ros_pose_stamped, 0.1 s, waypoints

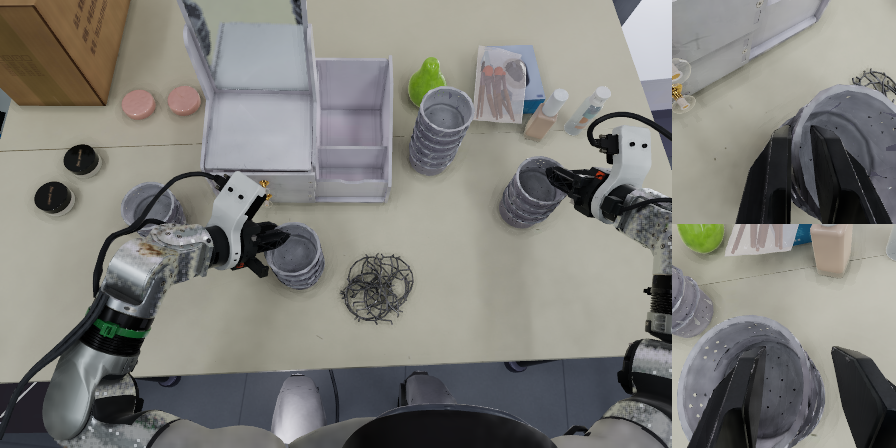R 399 -254 97, 71 27 -65, 10 -95 -29, 37. L 289 149 92, 42 -62 -66, -61 -74 30, 11. Camera 70 62 694, 37 2 -93, 5 -100 0
right_pose: {position: {x: 0.3992, y: -0.2543, z: 0.0973}, orientation: {x: -0.907, y: 0.011, z: -0.392, w: 0.153}}
right_gripper: {position: 0.0369}
left_pose: {position: {x: 0.2893, y: 0.1487, z: 0.0920}, orientation: {x: 0.877, y: -0.251, z: 0.317, w: 0.260}}
left_gripper: {position: 0.0105}

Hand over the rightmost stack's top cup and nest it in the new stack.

right_pose: {position: {x: 0.3981, y: -0.2523, z: 0.0932}, orientation: {x: -0.909, y: 0.011, z: -0.387, w: 0.157}}
right_gripper: {position: 0.0380}
left_pose: {position: {x: 0.2893, y: 0.1487, z: 0.0920}, orientation: {x: 0.876, y: -0.255, z: 0.315, w: 0.260}}
left_gripper: {position: 0.0000}
